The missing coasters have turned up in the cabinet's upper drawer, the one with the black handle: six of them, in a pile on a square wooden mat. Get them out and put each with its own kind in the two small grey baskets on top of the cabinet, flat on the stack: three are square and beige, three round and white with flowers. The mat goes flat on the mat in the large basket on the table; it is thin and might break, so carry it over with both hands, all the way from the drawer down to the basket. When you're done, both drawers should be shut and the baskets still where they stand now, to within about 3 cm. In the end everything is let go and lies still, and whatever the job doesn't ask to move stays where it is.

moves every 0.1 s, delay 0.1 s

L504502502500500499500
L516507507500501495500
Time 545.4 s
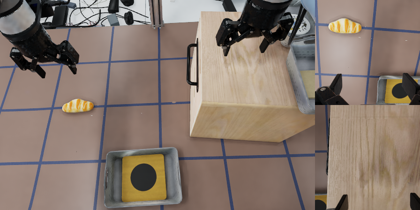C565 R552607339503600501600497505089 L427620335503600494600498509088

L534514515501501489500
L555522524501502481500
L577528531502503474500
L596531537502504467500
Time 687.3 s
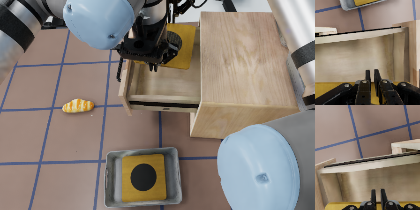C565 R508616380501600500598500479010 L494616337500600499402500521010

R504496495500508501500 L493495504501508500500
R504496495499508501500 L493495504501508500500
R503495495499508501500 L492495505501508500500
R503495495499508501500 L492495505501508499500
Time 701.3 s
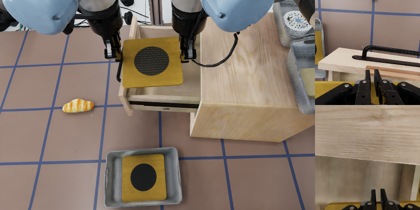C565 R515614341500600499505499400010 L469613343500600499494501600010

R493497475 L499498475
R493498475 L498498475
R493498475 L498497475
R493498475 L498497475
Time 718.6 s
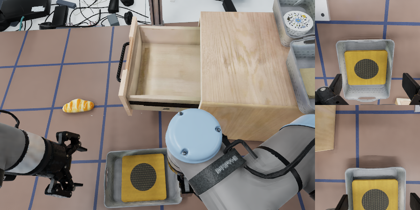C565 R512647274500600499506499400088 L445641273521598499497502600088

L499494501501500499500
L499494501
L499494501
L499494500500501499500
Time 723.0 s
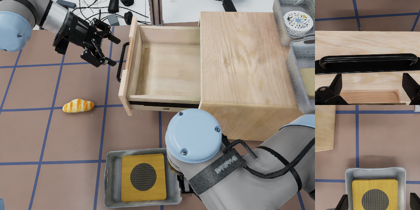C565 R512647274500600499506499400088 L465631362571570495507500600088

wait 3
L506499499
L512499498
L517499498
L521500498
L523500497
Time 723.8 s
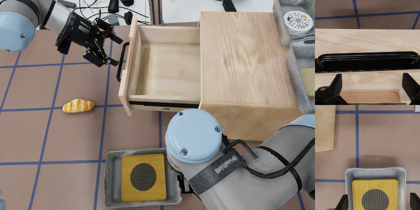C565 R512647274500600499506499400088 L468631362571571495507500600088

L524500497
L524500497
L524500497
L524501497
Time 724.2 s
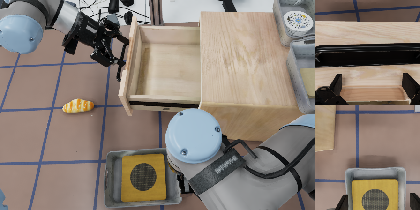C565 R512647274500600499506499400088 L473631361571571495507500600088

L525501497
L525501497
L525501497
L525501497
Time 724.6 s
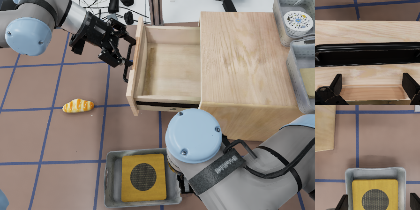C565 R512647274500600499506499400088 L480631361571571495507500600088

L524501498
L524501498
L525501498
L525501498
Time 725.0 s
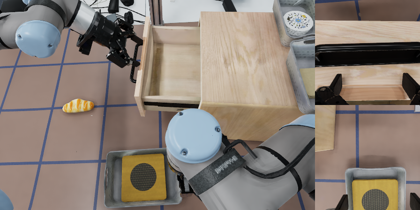C565 R512647274500600499506499400088 L485631360571571495507500600088

L525501498
L525501498
L525500498
L524500498
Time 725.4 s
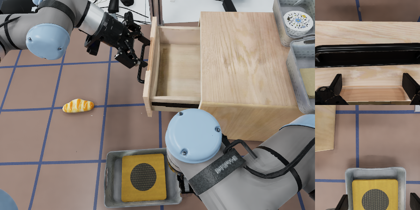C565 R512647274500600499506499400088 L491631360571571495507500600088

L524500498
L524500498
L525500498
L525500498
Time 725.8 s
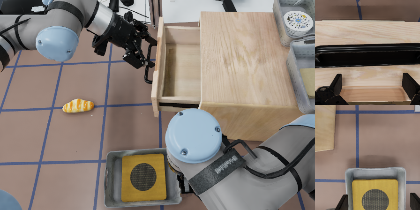C565 R512647274500600499506499400088 L497631359571571495507500600088

L525500498
L525500498
L524500498
L525500498
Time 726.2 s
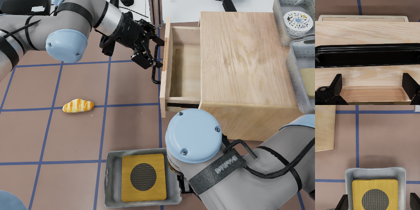C565 R512647274500600499506499400088 L502631359571571495507500600088

L525500498
L525500498
L525500498
L525500498
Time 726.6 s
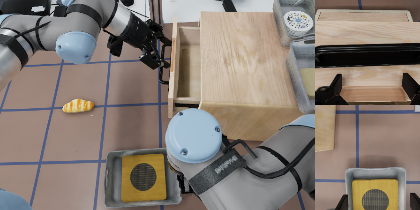C565 R512647274500600499506499400088 L508631358571570495507500600088

L524500499
L522500499
L518500499
L516500499
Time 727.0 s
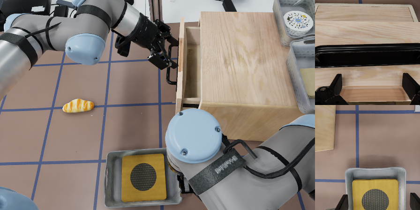C565 R512647274500600499506499400088 L515631358571570495507500600088

L515500499
L515500499
L514500499
L513500499
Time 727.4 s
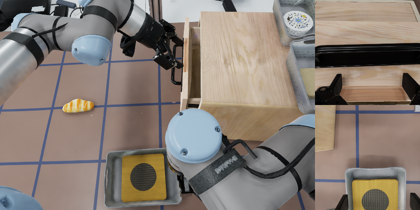C565 R512647274500600499506499400088 L518631358571570495507500600088

L512500499
L511500499
L510500499
L509500500
